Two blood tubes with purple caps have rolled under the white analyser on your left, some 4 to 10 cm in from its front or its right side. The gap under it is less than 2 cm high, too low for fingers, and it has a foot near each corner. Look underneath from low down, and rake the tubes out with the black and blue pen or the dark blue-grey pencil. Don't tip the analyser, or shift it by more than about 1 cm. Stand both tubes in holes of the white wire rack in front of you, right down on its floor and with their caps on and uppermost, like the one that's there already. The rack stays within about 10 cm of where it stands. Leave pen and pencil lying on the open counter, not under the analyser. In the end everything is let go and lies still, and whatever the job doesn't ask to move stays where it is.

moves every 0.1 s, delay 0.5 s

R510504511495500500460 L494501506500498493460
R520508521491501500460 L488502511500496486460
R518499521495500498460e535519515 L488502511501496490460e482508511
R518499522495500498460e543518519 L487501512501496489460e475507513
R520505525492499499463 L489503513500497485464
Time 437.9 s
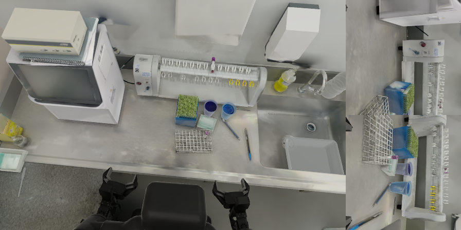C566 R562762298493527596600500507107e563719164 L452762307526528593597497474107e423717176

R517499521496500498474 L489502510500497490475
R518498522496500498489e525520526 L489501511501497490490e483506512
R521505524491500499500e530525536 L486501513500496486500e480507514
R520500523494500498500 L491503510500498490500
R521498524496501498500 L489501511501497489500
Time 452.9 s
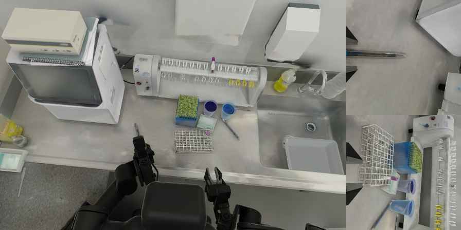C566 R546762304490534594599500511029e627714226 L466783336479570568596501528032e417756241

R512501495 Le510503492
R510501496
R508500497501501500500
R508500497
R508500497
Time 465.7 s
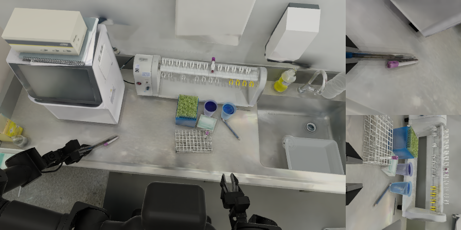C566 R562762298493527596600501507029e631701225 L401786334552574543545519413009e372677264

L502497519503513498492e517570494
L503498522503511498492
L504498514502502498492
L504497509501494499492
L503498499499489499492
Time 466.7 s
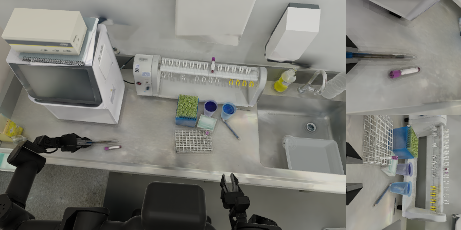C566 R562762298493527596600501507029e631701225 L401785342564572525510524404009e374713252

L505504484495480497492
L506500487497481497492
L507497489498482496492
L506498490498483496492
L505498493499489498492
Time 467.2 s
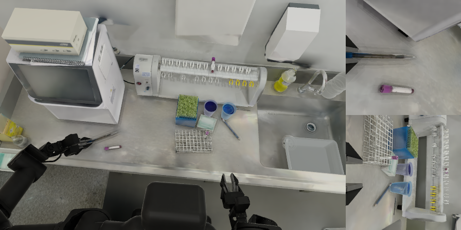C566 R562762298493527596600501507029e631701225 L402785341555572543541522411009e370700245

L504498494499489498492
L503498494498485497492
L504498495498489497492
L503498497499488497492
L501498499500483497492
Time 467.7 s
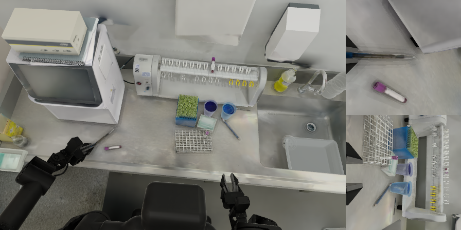C566 R562762298493527596600501507029e631701225 L404785335543572555568515428009e372706229

L503498498499482496492
L504499498499483496492
L503498500500487497492
L504498500500491498492
L503498501500496499492
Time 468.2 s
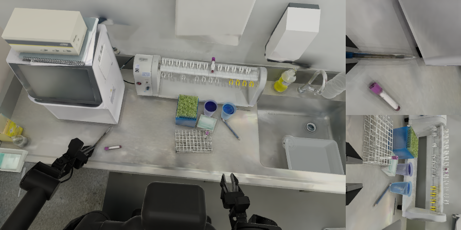C566 R562762298493527596600501507029e631701225 L404786333531572562584510446009e374709223

L503499501
hold
hold
hold
hold
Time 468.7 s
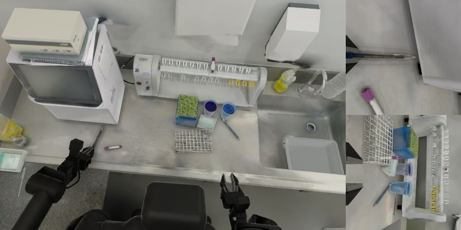C566 R562762298493527596600501507029e631701225 L404786332519572567594505467009e378715219

L500500499498499500492
L501500498497498501492
L501498501497499502492
L503498503
L504498512
L507500517
L508500521
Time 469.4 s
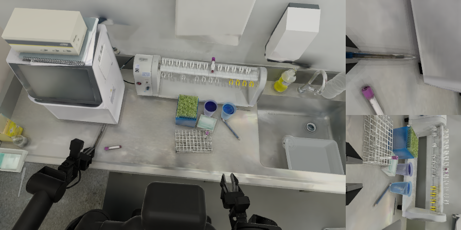C566 R562762298493527596600501507029e631701225 L405786332519573565595504468009e378715219

L508499523
L508499525499500500492
L509499527
L510498530499500501492
L510498530
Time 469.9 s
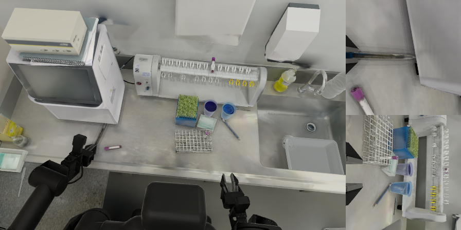C566 R562762298493527596600501507029e631701225 L407786337517575564595505469009e377716226

L510496532499500501492
L511497533
L509497528500497500492
L507497522500493499492
L505499512499487497492
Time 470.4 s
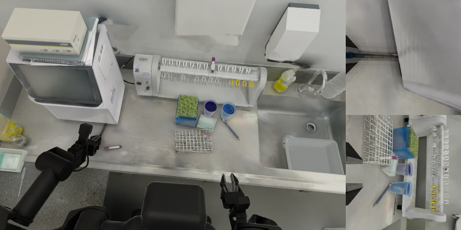C566 R562762298493527596600501507029e631701225 L411787349517576562595504469009e375718240

L503499505500483496492
L502499501500481495492
L501500499499481495492
L502500499499483495492
L502499500500484495492
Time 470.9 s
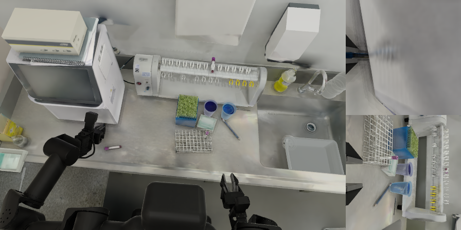C566 R562762298493527596600501507029e631701225 L414787361512577562597504476009e379724252

L502499500500483496492e524525496
L502500500500483496492e525525497
L505499500501484495492
L503498500501485495492
L504499499501485495492
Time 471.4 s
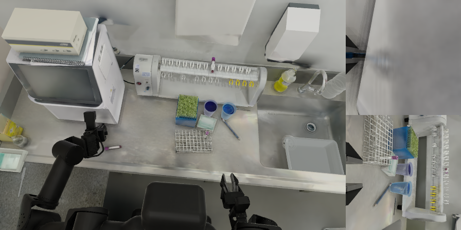C566 R562762298493527596600501507029e631701225 L414786362497577563600497509009e388735251

L503499499501484496492
L504499499501484496492
L504498500502484496492
L504498500502484496492
L505499499502484496492
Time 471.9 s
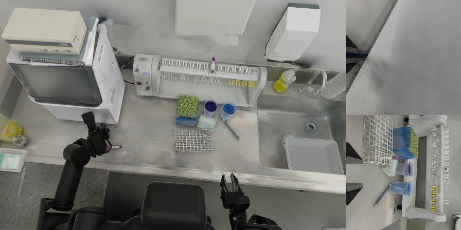C566 R562762298493527596600501507029e631701225 L414787361483577561592491538009e399746250

L504500499502484496492
L503500499502484496492
L500500498502483497492
L499501496502484497492
L497501491501489497492
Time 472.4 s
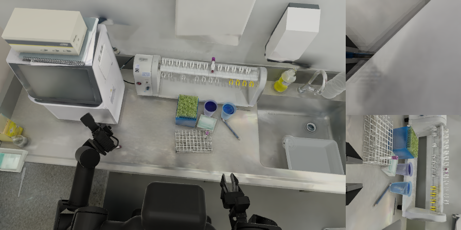C566 R562762298493527596600501507029e631701225 L413786361469577556576485563009e411753250

L494501486500494498492
L487500481500497499492e488498484
L485501479e482496480
L481501478
L482501479
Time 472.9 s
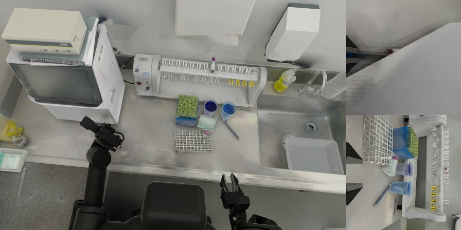C566 R562762298493527596600501507029e631701225 L413786360458576549554479581009e422757249

L483501479
L484501479
L483502479
L482501479
L483501479
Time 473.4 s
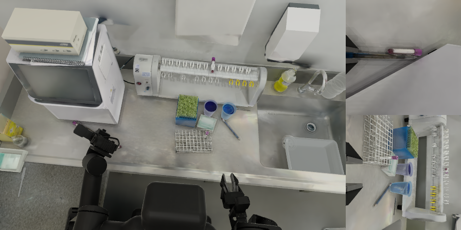C566 R562762298493527596600501507029e631701225 L407786351457577547551477583009e418756242

L484501479498500500492
L484501479
L483501479
L489501486
L491501488
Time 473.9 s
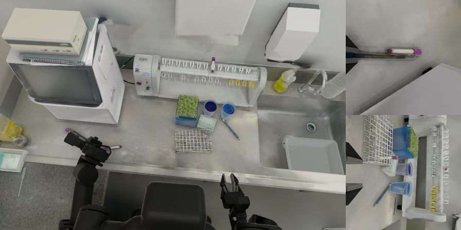C566 R562762298493527596600501507029e631701225 L399786342457577547551477583009e414754232

L492500488
L493500490
L496500494498501501492
L499500497497502501492
L501500501496502503492
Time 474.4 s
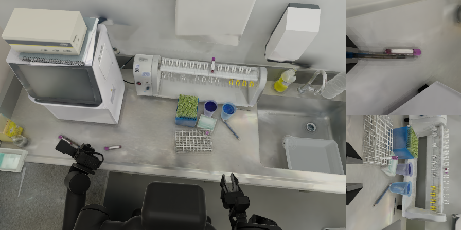C566 R562762298493527596600501507029e631701225 L392786334457577546550478584009e411751223

L504501505496502504492
L506501508496502504492
L506500507496502503492
L505499506497502502492
L504500506498502502492
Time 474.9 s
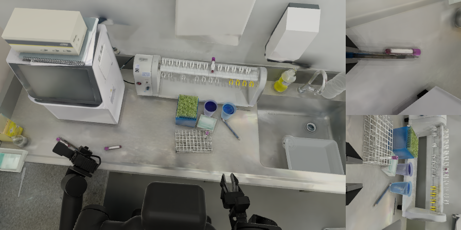C566 R562762298493527596600501507029e631701225 L390786331456578545551481584009e409749221

L504502505497502503492
L503501503498501502492
L502500502
hold
hold
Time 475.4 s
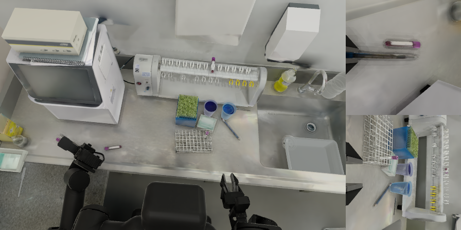C566 R562762298493527596600501507029e631701225 L391786334453578541554488583009e408750227

hold
L500500499499501500516
L500500499499501500516
L500497499500500500514
L500494499500499499500
L504487498499497496509
L506482498498495494508
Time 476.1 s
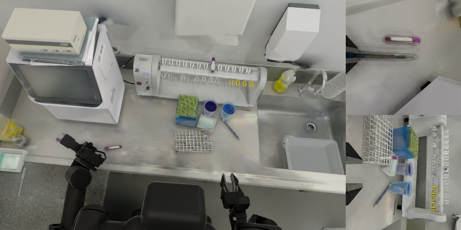C566 R562762298493527596600501507029e631701225 L392786335452578541555491583010e408750229

L511483500498493491506
L515489501497491488500
L517495497493490489500e402400554
L518498493490489488500e434415557
L517498492490487488500e462438549
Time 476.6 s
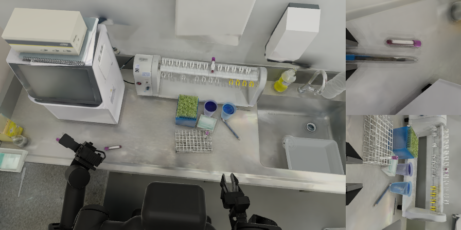C566 R562762298493527596600501507029e631701225 L393784333454580537552491585028e405748231

L515493497493488490500e485465535
L519492501495490488500
L520492503496490487500
L520493503497489486500
L520494502496489486500
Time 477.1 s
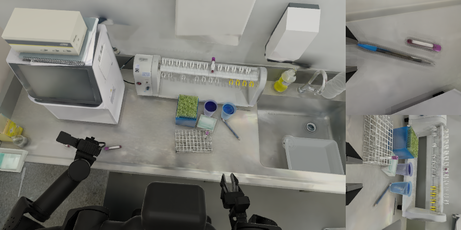C566 R562762298493527596600501507029e631701225 L402780333469592525533486593032e380725245

L520497501496489487500e503500512
L518498503496489488500
L511499503498494492500
L510502503498495494500
L509504502498495494500e500496508
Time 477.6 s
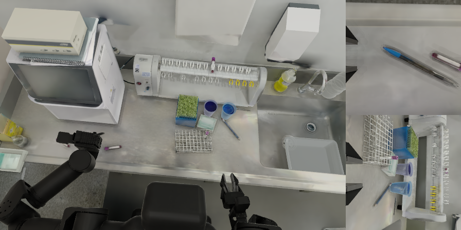C566 R562762298493527596600501507029e631701225 L412778333488599511510491599032e377718256

L511505501498495494500e499493508
L505502502499496496500
L506503502499497496500
L506504502499497496500
L507504501498497495500e499495505
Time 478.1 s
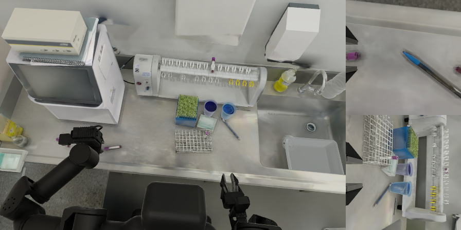C566 R562762298493527596600501507029e631701225 L419779333503600505495496600032e379720259

L506503501498497496500e498493506
L500500502
hold
hold
hold
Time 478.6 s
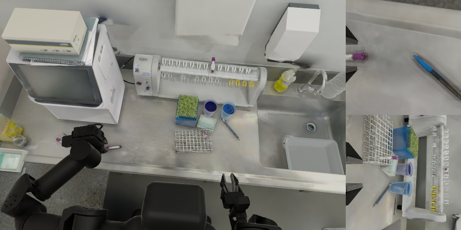C566 R562762298493527596600501507029e631701225 L423781334512599502488499599032e379720261

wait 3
L501506500
L501511500
L502512500500499500500
L501510499
L501508499
L501506499
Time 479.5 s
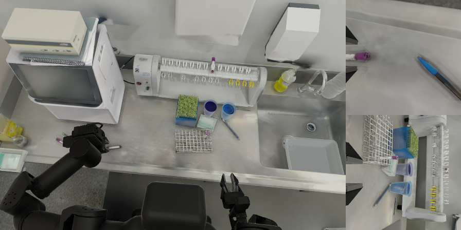C566 R562762298493527596600501507029e631701225 L423782334514599502486500599032e379719263

L501506499
L500507500
L500508500
L500505499500500500469
L500502499500500500469
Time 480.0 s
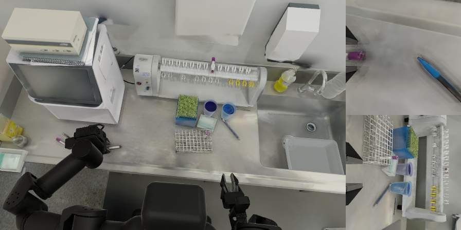C566 R562762298493527596600501507029e631701225 L424786335514599502485500599032e380721262

L500500500500500500479
L500500500500501500487
L500500500500501500487
L500500500500500500487
hold
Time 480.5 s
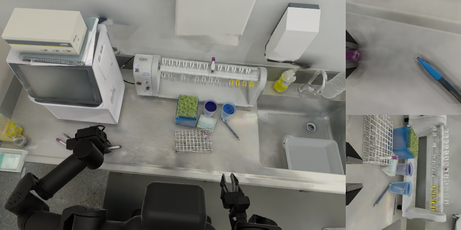C566 R562762298493527596600501507029e631701225 L424789334514599502485500599018e381722262

hold
hold
hold
L501489497503507503490
L501477495505515506490
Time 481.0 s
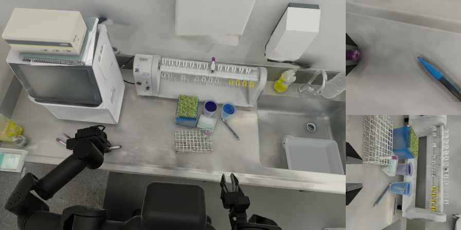C566 R562762298493527596600501507029e631701225 L424789335514599502485500599014e380721262

L505475494506519507490
L508479495506518507490
L515484495506518507490
L519488497506518507490e498489507
L522491497506518506490e499491509
L520489499507518506490
L521490498506518506490
L521491497506518506490
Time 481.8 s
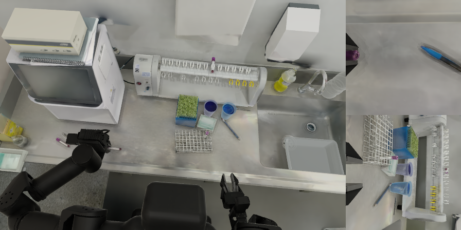C566 R562762298493527596600501507029e631701225 L426780333504600508511491599014e377715262

L523491497506518506490
L523491497506518507490
L524491497506519506490e503498510
L523491497506519506490e503496510
L521489499507518507490
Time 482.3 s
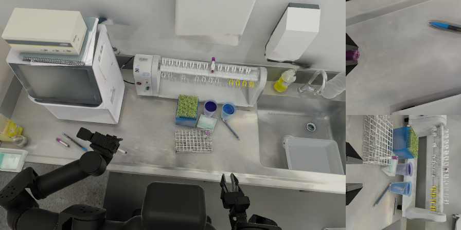C566 R562762298493527596600501507029e631701225 L435775332496598519542484589014e377713265

L522489498506518506490
L523490497506519506490
L522490498507518506490
L523491497506518506490
L522491497505517506490e505496514
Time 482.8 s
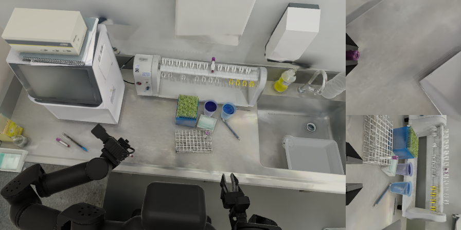C566 R562762298493527596600501507029e631701225 L446771331492595531570483570014e379713269

L522490498506518506490
L522488499507518507490
L522489498507518506490
L522488499507519507490
L525489499508518506490
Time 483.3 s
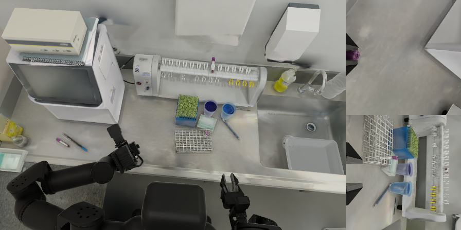C566 R562762298493527596600501507030e631701225 L456767330492590543590487543014e381715273

L528489500509517504490
L533492501510514501490
L537493503512511499490
L529497500509507499490
L528499500508506498490
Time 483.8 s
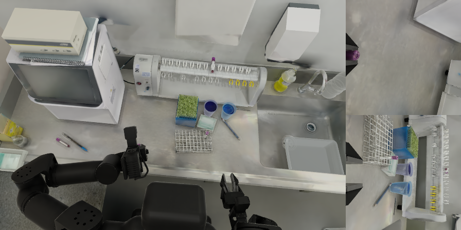C566 R562762298493527596600501507030e631701225 L466762329497584555599496511014e384712280

L533497504511507497490
L532497503510507497490
L532499501509507498490
L535498503511507497490
L532499502510507497490e519519501
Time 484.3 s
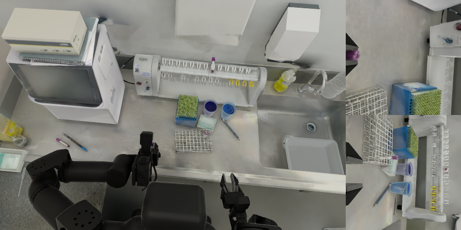C566 R562762298493527596600501507030e631701225 L481758331507572569600498492014e392717286

L532499501510507498490e519520499
L535498503511507497490
L530499502508506497490
L529500501509506498490
L534498503512507497490
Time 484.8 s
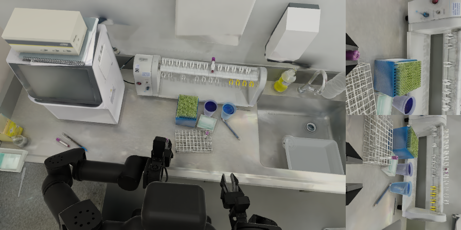C566 R562762298493527596600501507030e631701225 L497756334519556581598496480014e401724291

L532500501509506498490e519518494
L526505501507505498490e516519491
L523507501506504498490
L519509500505503499490
L517506500504503499490
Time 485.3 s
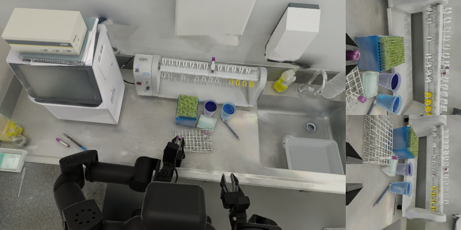C566 R562762298493527596600501507030e631701225 L513754337531538587595497468014e410731291

L513505500503502499490e508510493
L509503500e505509492
L506505499501501499490
L506504500
L507505499501502500490
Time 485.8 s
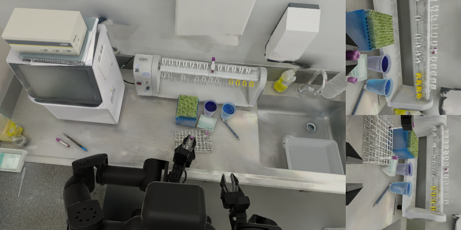C566 R562762298493527596600501507030e631701225 L525755338538525589592499461014e418738290

L508504499502502500490
L507504500
L505503499
L503501498e501504495
Le499504495
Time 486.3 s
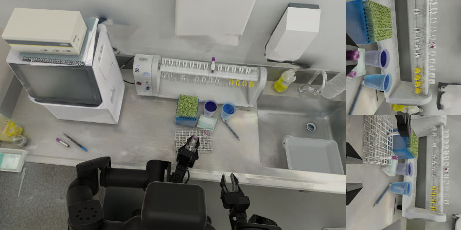C566 R562762298493527596600501507030e631701225 L529757338540521589591499459014e421741288

hold
hold
hold
hold
hold
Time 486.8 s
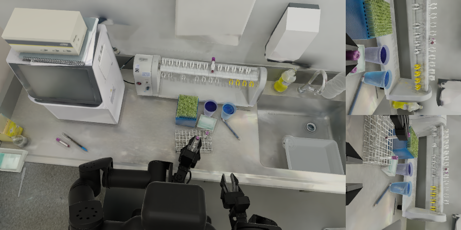C566 R562762298493527596600501507030e631701225 L531759338541520589591500458014e422742287

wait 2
L500502499501500499490
L500505497
L499508496
L500508497
L500509499
L499508499
L499509499
L499509500
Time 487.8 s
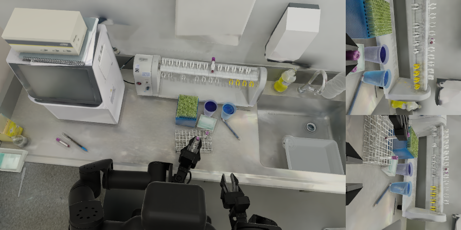C566 R562762298493527596600501507030e631701225 L531759338542519589591500458014e422743286

L499509500
L500508499
L500509499
L500509499
L499509499
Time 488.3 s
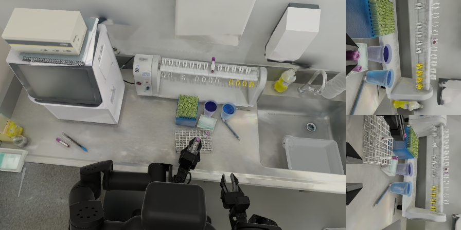C566 R562762298493527596600501507030e631701225 L531762337542518589591500457014e422744285

L500509499
L500508499
L500508499
L499509499e500505493
L499509499e499505492
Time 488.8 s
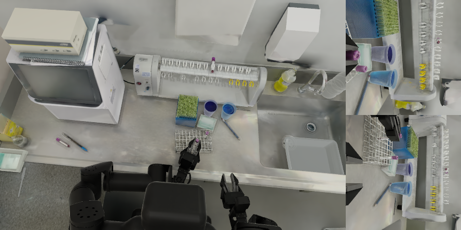C566 R562762298493527596600501507030e631701225 L531765337542519589591500458014e423744284

L499509500
L499509500
L499508500
L499508500
L500509499
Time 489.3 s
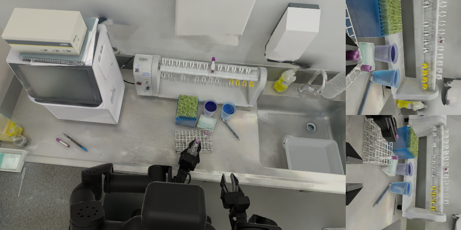C566 R562762298493527596600501507030e631701225 L532768337542518589590500457014e423746282

L500508499
L500506499500500500517
L499503499500500500517
L499503499499500501515
L499502499499500501505
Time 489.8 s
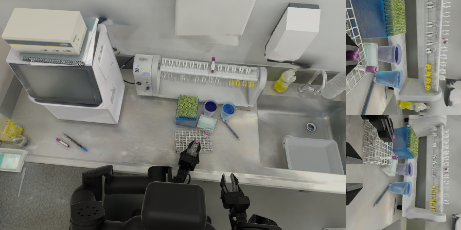C566 R562762298493527596600501507030e631701225 L531771337542519589591500458014e424747281

hold
hold
hold
hold
hold
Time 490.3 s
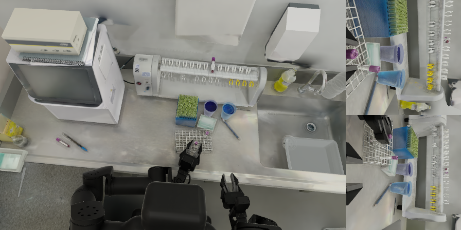C566 R562762298493527596600501507030e631701225 L532772337542519589590500457030e424747280

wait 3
L494495489
L488490479
L482486474496498500500
L477486476493495501500
L481486481494496500500
L477488488493495500500e484503483
L469490491491492501500e481503479
